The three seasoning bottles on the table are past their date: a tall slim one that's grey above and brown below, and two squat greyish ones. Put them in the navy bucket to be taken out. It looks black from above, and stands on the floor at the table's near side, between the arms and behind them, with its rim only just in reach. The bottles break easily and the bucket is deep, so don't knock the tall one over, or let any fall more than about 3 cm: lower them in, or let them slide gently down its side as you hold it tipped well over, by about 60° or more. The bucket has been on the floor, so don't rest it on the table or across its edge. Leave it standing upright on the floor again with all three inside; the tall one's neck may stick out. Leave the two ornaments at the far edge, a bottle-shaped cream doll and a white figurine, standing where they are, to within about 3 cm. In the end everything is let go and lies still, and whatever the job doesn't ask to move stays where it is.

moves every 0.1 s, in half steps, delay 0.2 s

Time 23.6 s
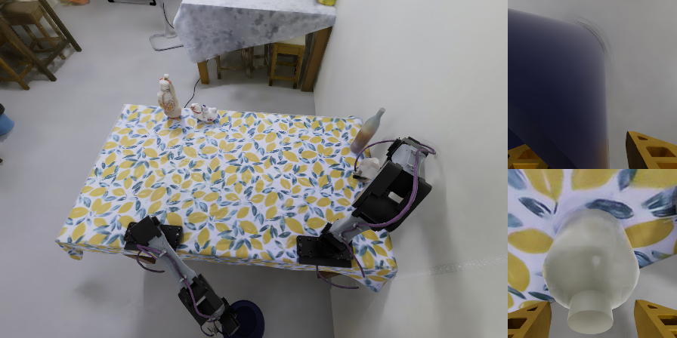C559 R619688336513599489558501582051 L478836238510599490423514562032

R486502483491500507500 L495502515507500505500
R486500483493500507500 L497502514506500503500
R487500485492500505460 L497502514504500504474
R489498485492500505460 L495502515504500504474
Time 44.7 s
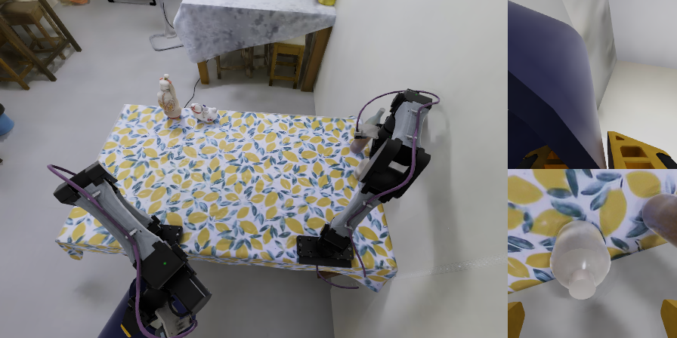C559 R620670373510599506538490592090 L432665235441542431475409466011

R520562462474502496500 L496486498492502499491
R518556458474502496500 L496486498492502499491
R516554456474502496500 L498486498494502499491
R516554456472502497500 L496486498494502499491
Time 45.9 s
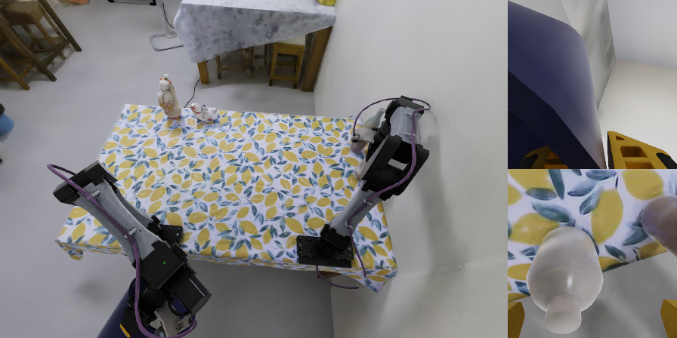C559 R622679376510599507538489592090 L431664235441542431475409467011

R511538447470502497500 L498490498
R511538447470502497500 L498490498
R509538447470502497500 L498490498
R509536447470502497500 L498490498
R509536447470502497500 L498490498
R509536447470502497500 L498490498
R509536447472502497500 L498490500
R509536447472502497500 L498494500
R509532449474502498500
R510526455476502498500
R508526455476502498500
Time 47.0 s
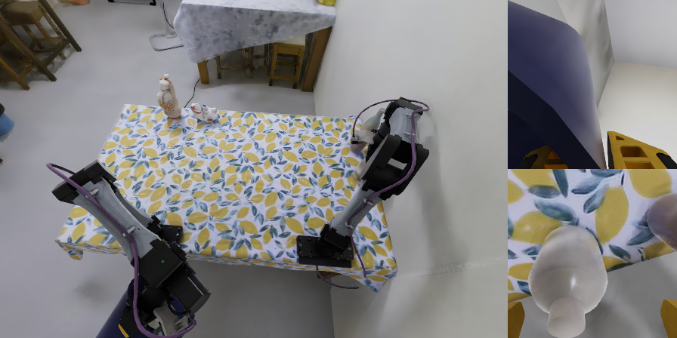C559 R622680375510599505538491592090 L431663235441540430475409468011

R508524457476502498500
R506522457478502498500
R506522457478502498500
R506520457478502498500
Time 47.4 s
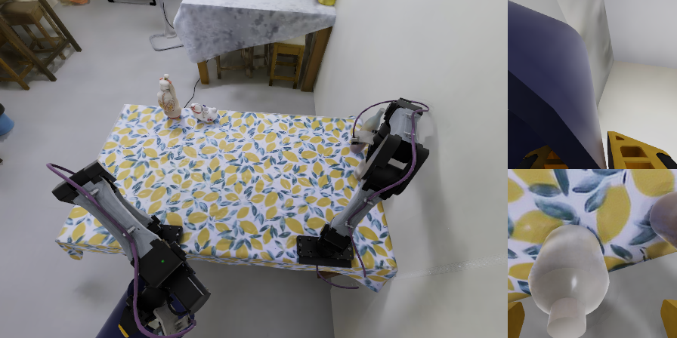C559 R622681375510599504538492592090 L431663235441540430475409468011

R506520457478502498500
R506520457478502498500
R506520457478502498500
R506520457478502498500
R504520459480502498500
R501516466482500500500
R498508478488500501500
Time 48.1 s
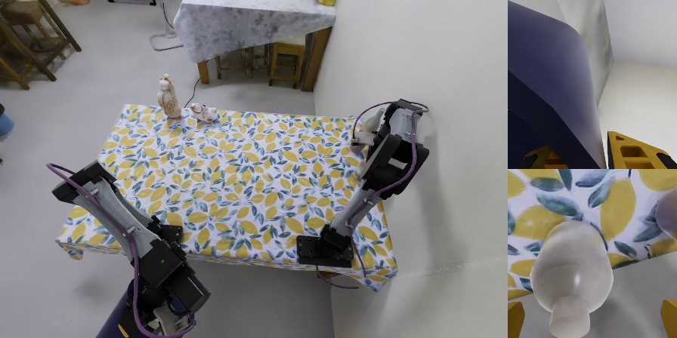C559 R623682373511599501539495592090 L431663235441540430475408468011

R499502486492498501500
R499502488
R499500490
R499500490
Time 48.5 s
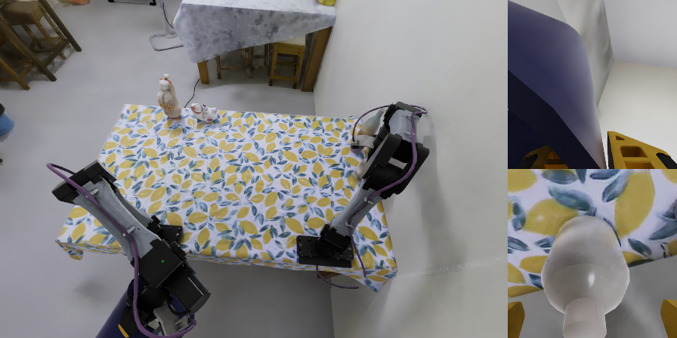C559 R623683371511599497539499592090 L431663235441540430475408468011

R501502486494500499486
R502502482490500499486
R502504480488500497478
R504504476486500497486
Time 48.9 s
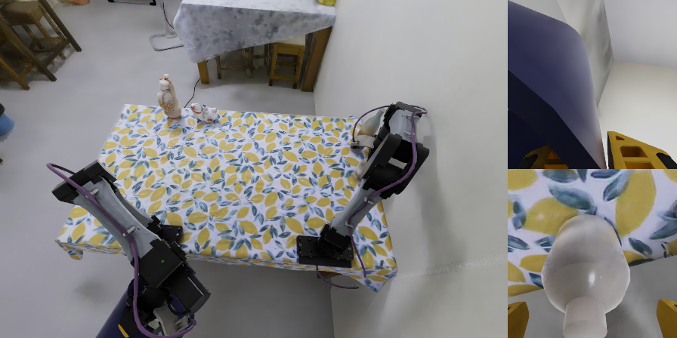C559 R623683370512599496538499592081 L431663235441540430475408468011

R502504480490500497479
R500502484492500499485
R499502486494500501492
R499500488
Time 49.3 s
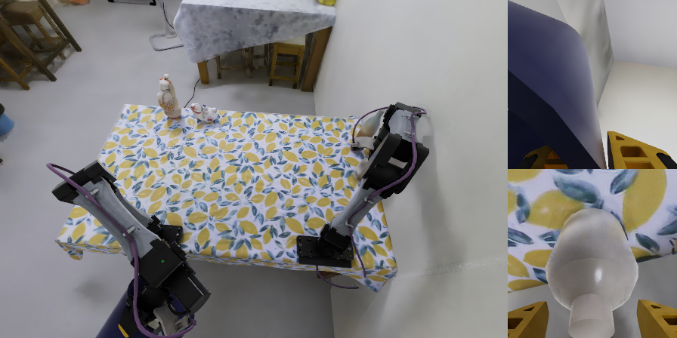C559 R624684369514599493538502592053 L431663235441540430475408468011

R497500488
R497500488
R497500488494500501460
R497500488494500501460
R497500488494500501472
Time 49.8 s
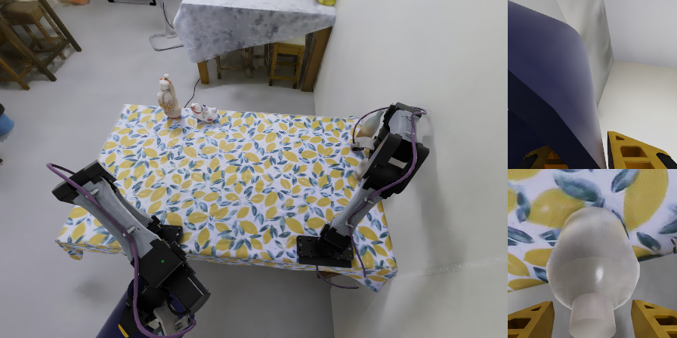C559 R624684369514599492539502592029 L431663235441540430475408469011

R497500488494500501474
R497500488494500501474
R497500490494500501474
R501476492498500498490
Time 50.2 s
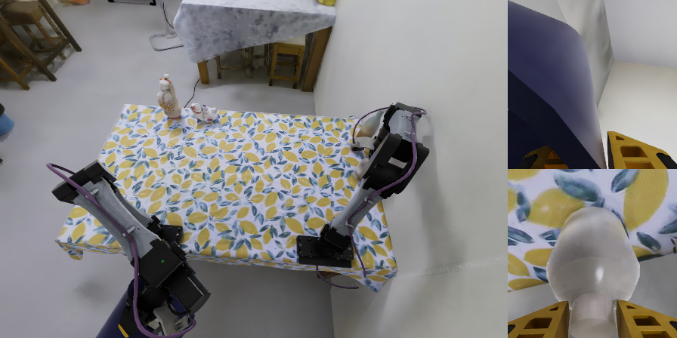C559 R624684369514599492539502592028 L431663235441540430475408469011

R506454495501500494490
R489432495502498496490
R478412498506498497490
R456412498510498501490
R435418494511498505490
R412426486513498509490
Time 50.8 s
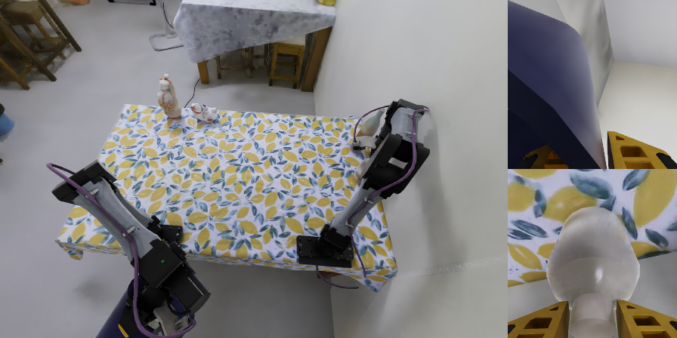C559 R623680366512599488538506592028 L431663235441540430475408469011

R402424483515500511490
R397430476517502512490
R397440472515502515490
R397452470514502519490
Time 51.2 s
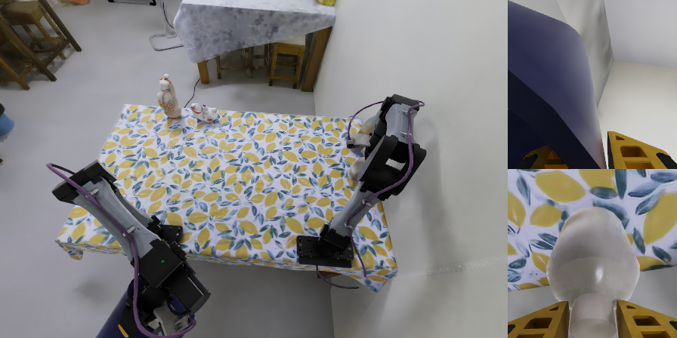C559 R613675364508599487535509593028 L431663235441540430475408469011

R395458472514504519490
R395462472514504521490
R393462472514504523490
R393464472514504525490
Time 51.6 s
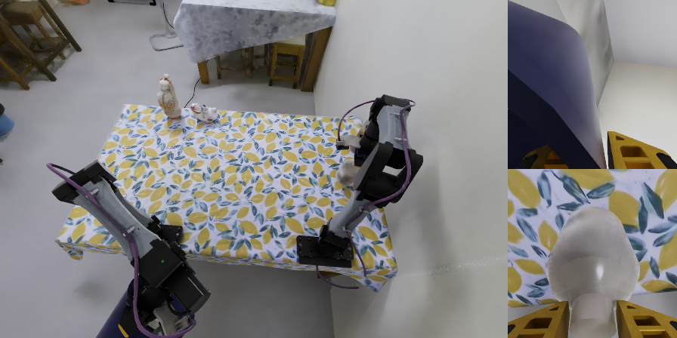C559 R600672360502599487533511594028 L431663235441540430475408469011

R393466470512504525490
R391468468511504527490
R389470468509504527490
R390470466507504529490
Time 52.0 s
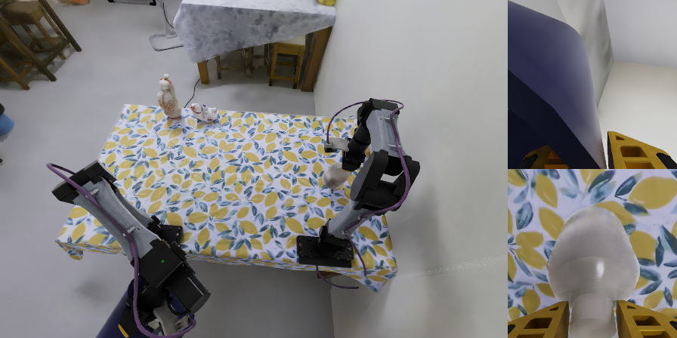C559 R586672356494599488530514594028 L431663235441540430475408469011

R390470464507504529490
R390470460505504532490
R389470456503504532490
R389470454499504534490
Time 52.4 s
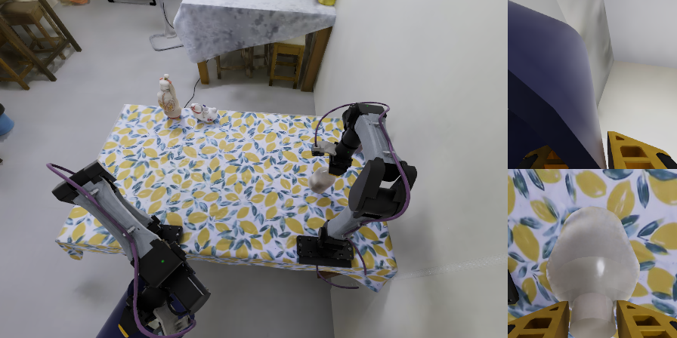C559 R573672351485598486526518595028 L431663235441540430475408469011

R389470452497504534490
R391470450493504537490
R391470448491504537490
R390468446489504537490
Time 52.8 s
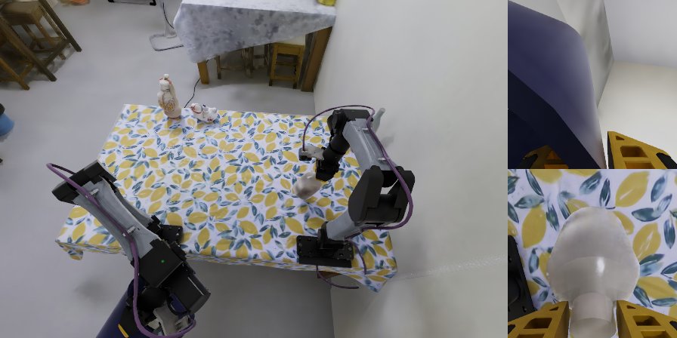C559 R558672345476595481520524595028 L431663235441540430475408469011

R390466444487504537490
R390464442486504540490
R390464442484504540490
R390464442482504542490
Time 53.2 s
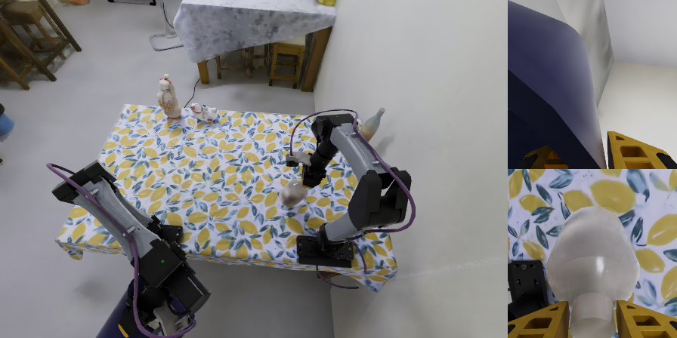C559 R547673339470592474515532594028 L431663235441540430475408469011

R390464444482504542490
R390462446480504542490
R389462448480502544490
R387460448478502544490
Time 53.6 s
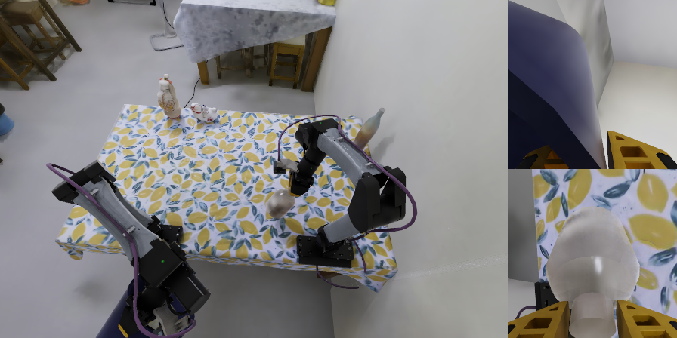C559 R534673329463585461508544589028 L431663235441540430475408469011

R385462449474502545490
R385462449472502545490
R385464449468502543490
R387462448466502543490
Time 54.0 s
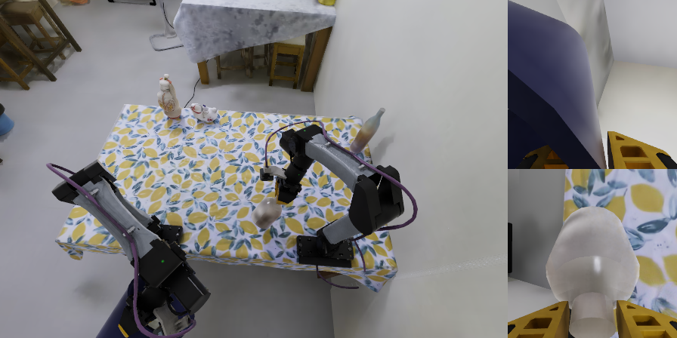C559 R523672322459578453499551586028 L431663235441540430475408469011

R386460446464500546490
R386456445464500546490
R386452445462498546490
R388448442460498548490
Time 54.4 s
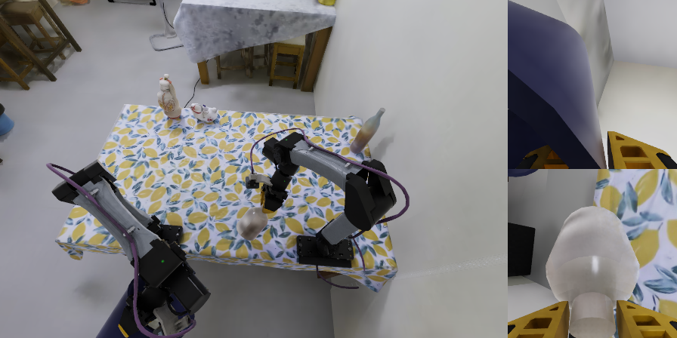C559 R512674315456569442491561579028 L431663235441540430475408469011

R388444442460496548490
R390440442458496548490
R390436440457494550490
R392434440457492550490
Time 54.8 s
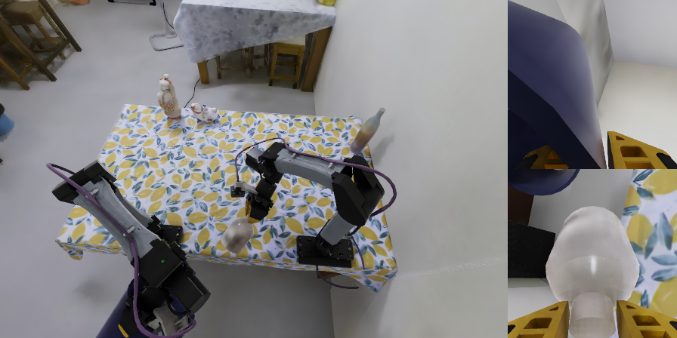C559 R500675306455558432482568570028 L431663235441540430475408469011

R394430438457488550490
R402426439457486550490
R411422446460488548490
R419416455465488550490
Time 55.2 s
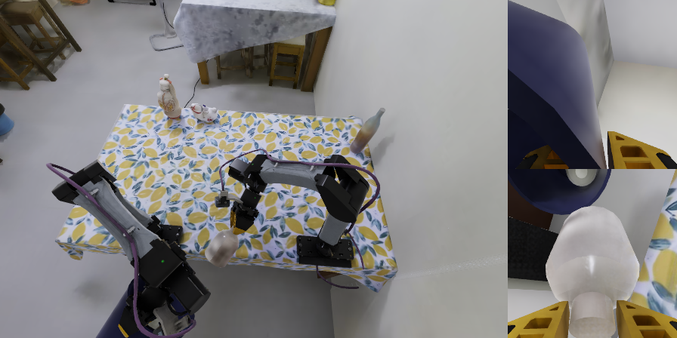C559 R488677298456546423473575560028 L431663235441540430475408469011

R435412470468492547490
R445414471472490545490
R451416472474490543490
R455418468476488542490
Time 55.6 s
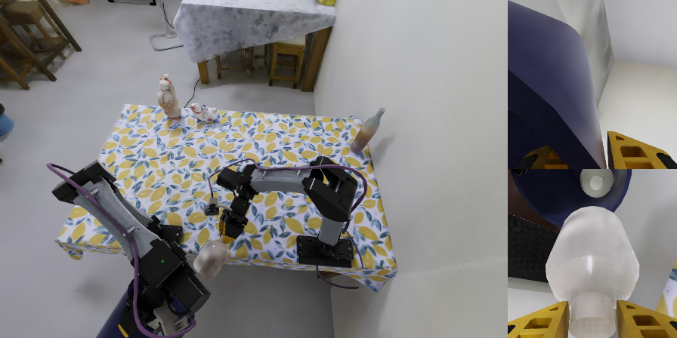C559 R481677292457538418468578554028 L431663235441540430475408469011

R459420468476488540490
R463420469476488540490
R467422471476486538490
R471426469475486536490
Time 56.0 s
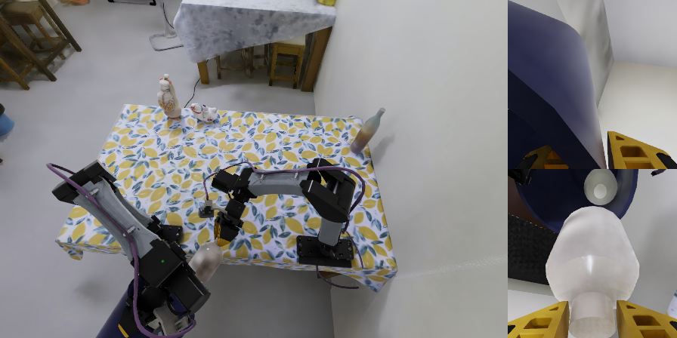C559 R477677290456536418465577553028 L431663235441540430475408469011

R473428468475484536490
R477426472475486536490
R482424476477486536490
R486424479477486536490
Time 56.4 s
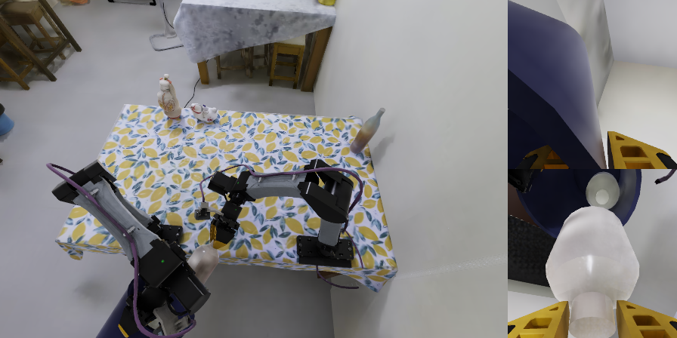C559 R474677288456534417464578552028 L431663235441540430475408469011

R488424479479486536490
R490424479479484536490
R492424479479484536490
R492426479479484534490
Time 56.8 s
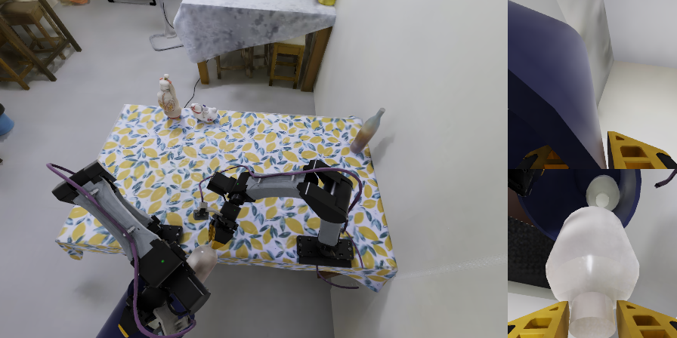C559 R473677288455534417464578551028 L431663235441540430475408469011

R492424479479484536490
R492424479479484536490
R492424479479484536490
R492424479479484536490
R492424479479484536490
R492424479479484536490
R492424479479484536490
R492426481481486534490
R493430485483488532490
R493438489485490528490
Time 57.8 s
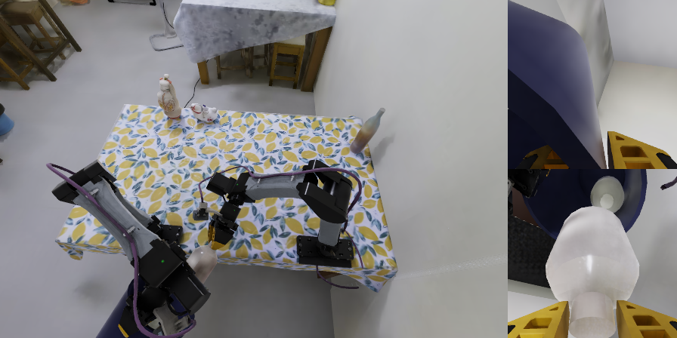C559 R473676287456531416461578549028 L431663235441540430475408469011

R495442490486490523490
R497444490486492521490
R499446490486492519490
R499446490486492519490
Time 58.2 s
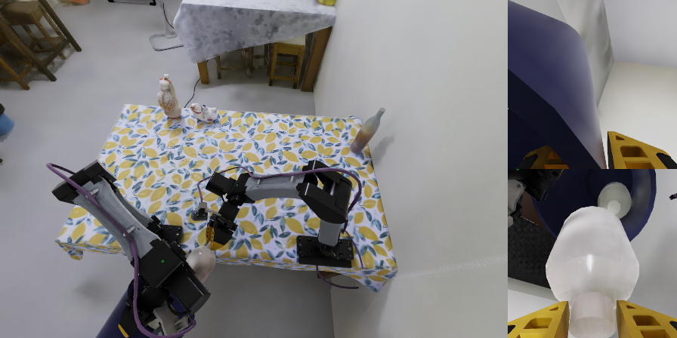C559 R472674286456528415457577548028 L431663235441540430475408469011

R499448490486492519490
R501448490486492517490
R501448490486492517490
R501448490486492517490
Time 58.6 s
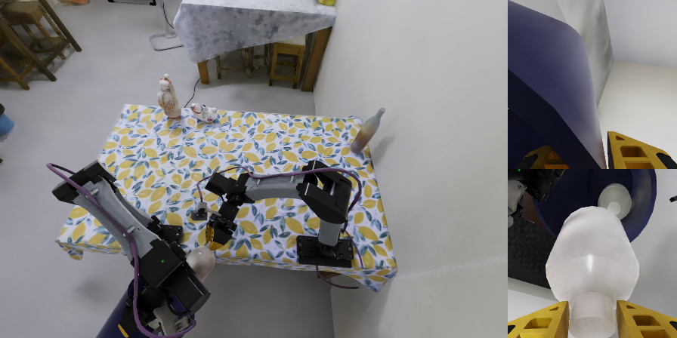C559 R472674286456528415456576548028 L431663235441540430475408469011

R501448490486492517490
R488452477485492515490
R475458466485492515490
R459460450485492515490
R452468442489492515490
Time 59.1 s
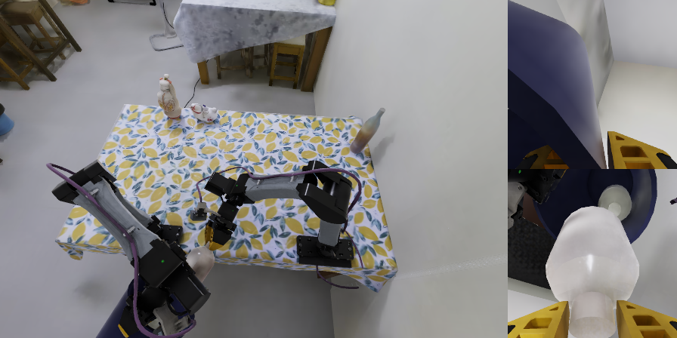C559 R471674286456527415456576548028 L431663235441540430475408469011

R448472439491494515490
R442478439493496515490
R440488441495500513490
R437496446497502512490
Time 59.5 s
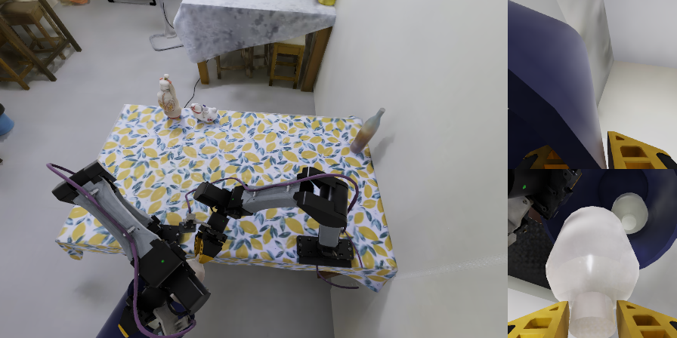C559 R465672276458524412452576544028 L431663235441540430475408469011

R437504452501504510490
R434508456501506510490
R432508458503508510490
R430506460503508512490
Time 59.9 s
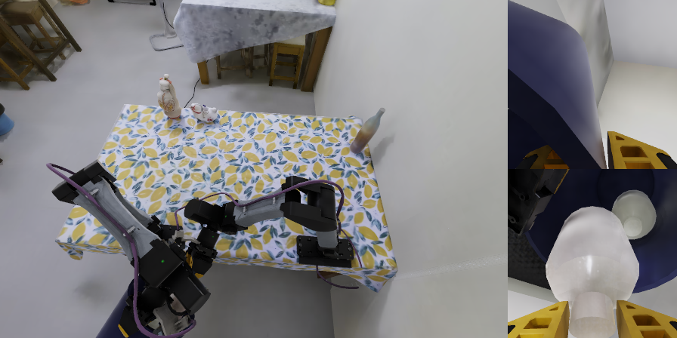C559 R458678265460526412455578543028 L431663235441540430475408469011

R432504458503508512490
R432504458503506510490
R430504458503508510490
R432508456503506510490
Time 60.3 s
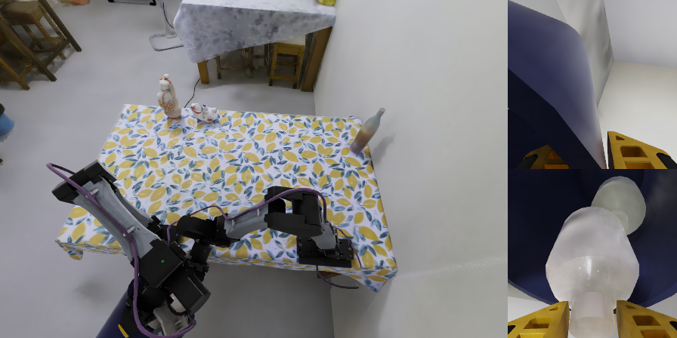C559 R452687258461531414461579546028 L431663235441540430475408469011

R438510460503506508490
R442512463505506508490
R451508471503506510490
R457514470505506508490 L504502500
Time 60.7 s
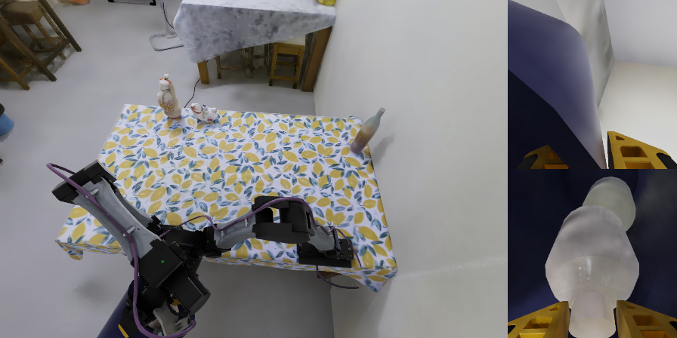C559 R445691251460533414462579548028 L431663235441540430474408470011

R468514479503506506516 L506504499
R475512492502508504516 L504502500
R480510502500508504514 L504500500
R484520505502510500500 L502494498
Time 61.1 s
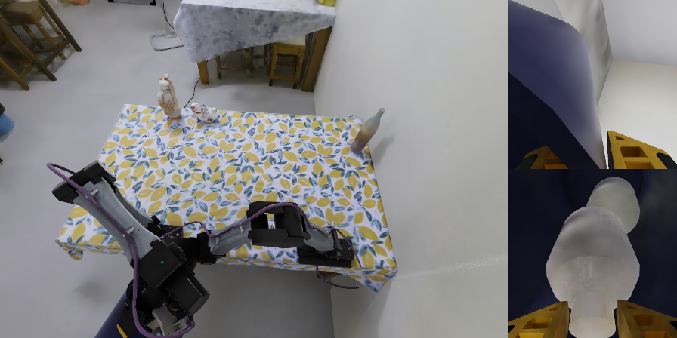C559 R441690247460533414459577549035 L431663235441540430474408469011

R484520505502508500500 L498486496492500505491
R486520505502508498500 L497482494491502507491
R500514520502510496500 L497482494491502507491
R514508537503510494500 L497482494491502507491
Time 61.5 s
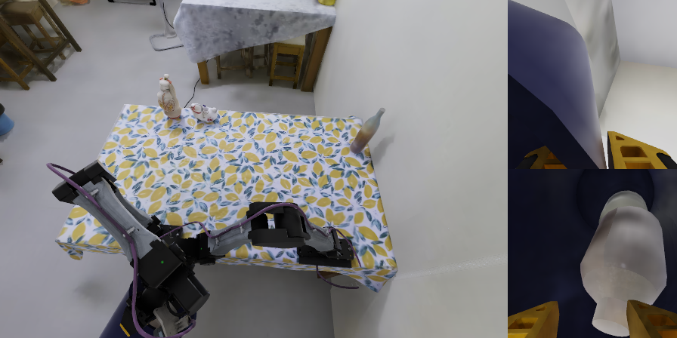C559 R441690247460532414458576549043 L431665236442544431472410465011

R531494555503510494500 L497482494490502505491
R547476568504508496500 L497482494491502507491
R549466576502508496500 L495478492491502509491
R550456578502506498500 L495480492491502509491
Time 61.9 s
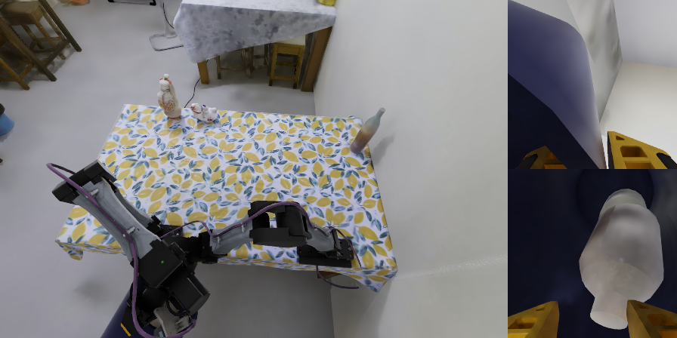C559 R443690249460533415459577549042 L432665236443546432471411465011

R555454571 L497484490491502507491
R558460565502504498500 L497486490491502507491
R563468566501506492500 L501494490494504505491
R565474570501510488500 L503502488496504502491
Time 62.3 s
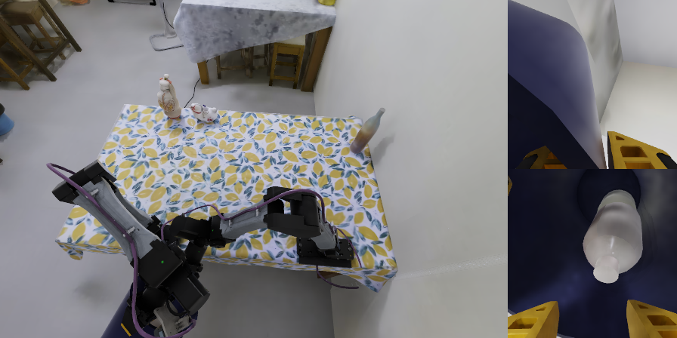C559 R450684260457534416462577551042 L432665236443546432471411465011

R563480566501512486500 L503506488498504500491
R567480568502516484500 L509514485500506496491
R569482568504518480500 L510520483501506494491
R568482564504518480500 L512522481501508492491
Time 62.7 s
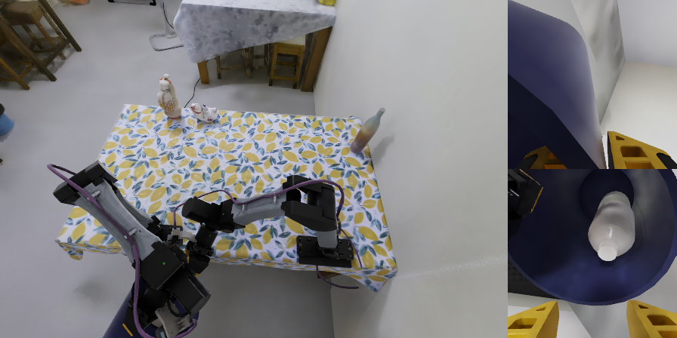C559 R457679271454536419467578553042 L432667236443548433470412463011

R569486568504522476500 L514528479501508488491
R573492569504526474500 L516530476502510484491
R573498565505526471500 L520530476502510482491
R575500567507528469500 L524538476504512480491
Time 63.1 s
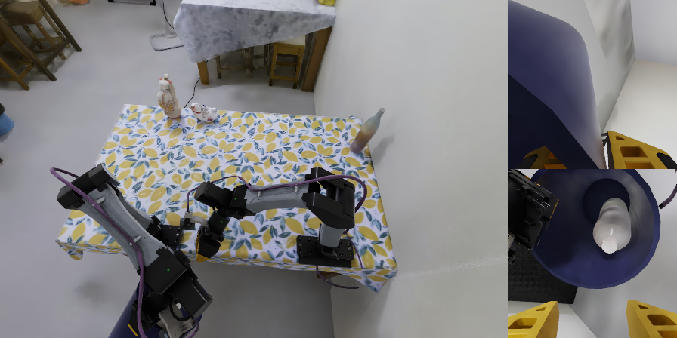C559 R465674281450539423477579556042 L433673236444554437466416458011

R575500567509530469500 L528544475506512477491
R575504565507530469500 L530544475506512475491
R578504565507532469500 L532552477509514471491
R580506565507534467500 L536558478511514467491
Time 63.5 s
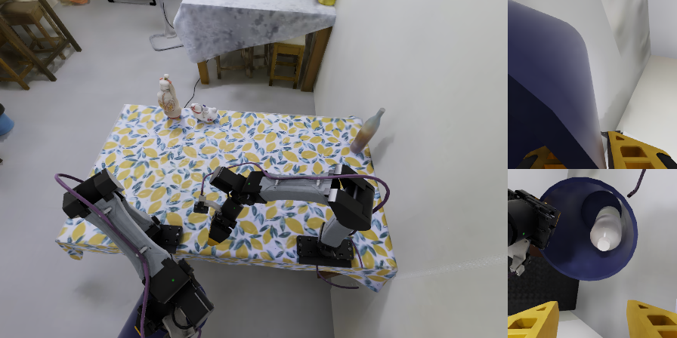C559 R473670292444546431492580559042 L435680235445561443459421455011

R580506561507532467500 L538560478513516467491
R582504561507532467500 L542566482515516464491
R582504561507534467500 L547570484516518460491
R578500559507532469500 L547570486516518460491
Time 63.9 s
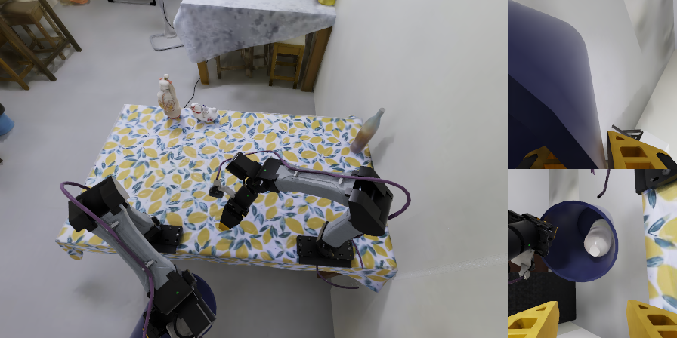C559 R482667302439553441509579561042 L438689234448570451449428453011

R578492559509534471500 L549572489520518458491
R580488559509534471500 L551576491522518456491
R578484559511532473500 L552574495522518456491
R578484559509532473506 L556574499524520454491
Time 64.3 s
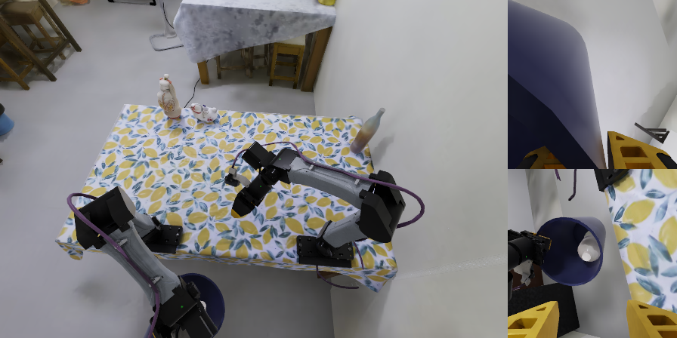C559 R492666312437561452528575560042 L441699232453579460438438452011

R582486557509532471506 L560574500524520452491
R586488556507536469505 L562572502526520451491
R587486554509536469500 L565570504525520449491
R589484554507536469500 L565566508526518451491
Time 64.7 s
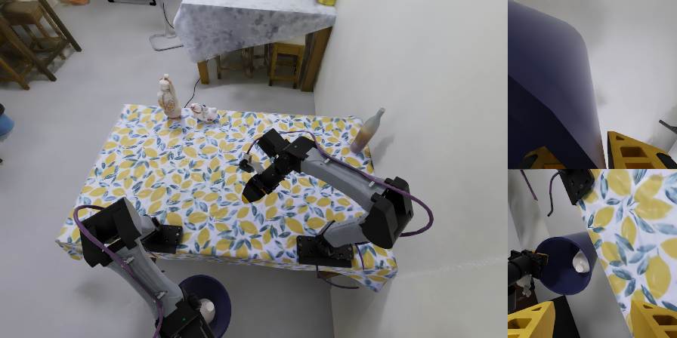C559 R501663322435568466544570556048 L444709232458586470428449453011

R591484552507536469500 L565562510525518449491
R593486551507536469500 L565558512526518451491
R593486547507534469500 L568556514528518451491
R595484545505534469507 L568550516528516451491
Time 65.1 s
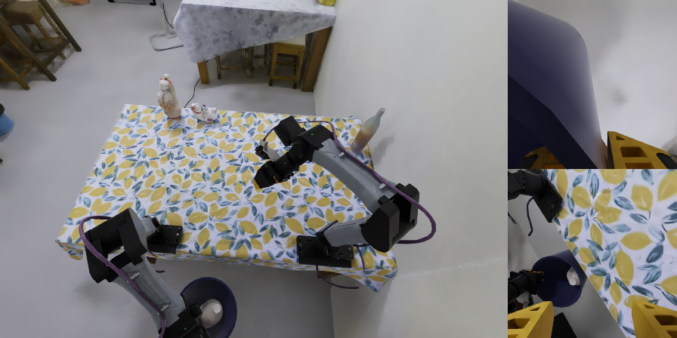C559 R512659333438576480561563549050 L447716232465591477420458456011

R595484545505536467507 L568548518528516451491
R590488540503534470500 L566542520526514451491
R590490538501532470500 L566538520526514453491
R592492539499534468500 L566536520526512453491
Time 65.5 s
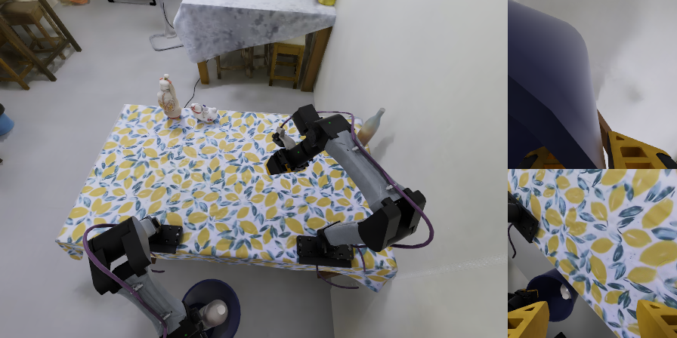C559 R523655342443582495574554539056 L449722232470594483415466459011

R588494540499534470500 L564534522526512455491
R590498542497534468505 L562530522526510455491
R592498541495536468505 L562524522524510458491
R590498540495534470500 L562522522524508458491
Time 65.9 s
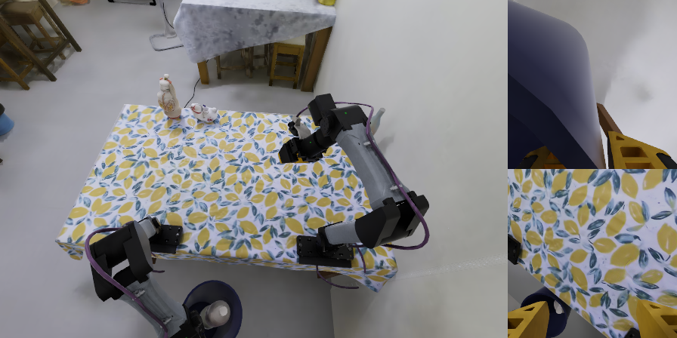C559 R536650351451587508585545527059 L450725232473595486413469462011

R592496539495536472500 L562518520522508458491
R594496539495536472500 L562518520522508460491
R592496537495536472500 L560518522522506460491
R592496537495536472506 L560516522522506460491
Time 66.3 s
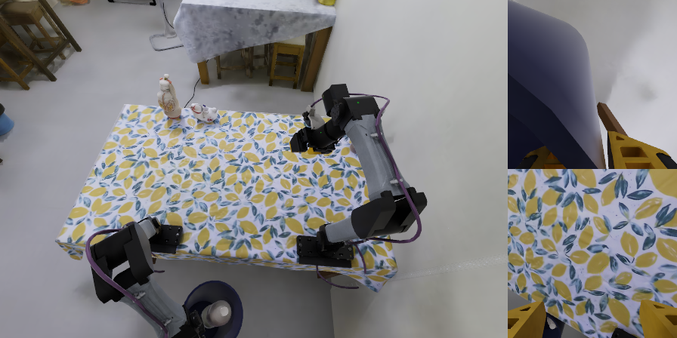C559 R545648358460590516591538516061 L450726232474596487412471463011

R596496535495538472506 L558516523522506460491
R594494533496540474500 L559516525524506462491
R596494535496540474500 L559516525524506462491
R598494535494540474500 L559516525524506462491
